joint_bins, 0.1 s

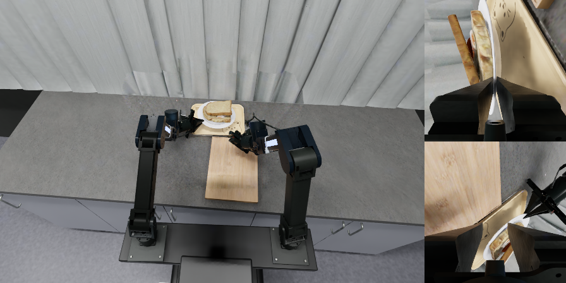R joints 15 115 55 11 -26 42, 420 -60 114, 47 57 -68, 12 72 68, 33. L joints -3 153 93 32 47 -68, 582 93 65, 56 -75 -34, -22 26 -94, 3. Camera -190 -1 996, 57 3 -82, 3 -100 -2

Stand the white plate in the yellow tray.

128 128 128 128 128 128 100 127 127 129 117 124 133 0
